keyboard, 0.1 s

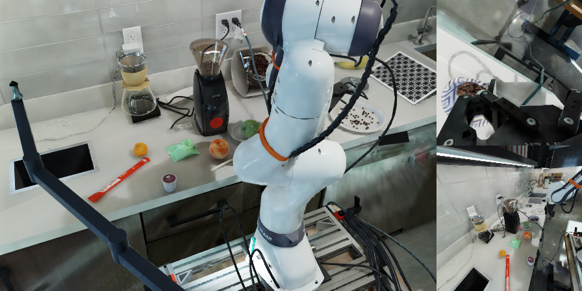R 295 840 1093, 9 100 2, -59 6 -81, 88. Camera 966, 0 64 77, 100 0 0

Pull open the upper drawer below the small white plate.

> d8 f12 s4 e1 j1
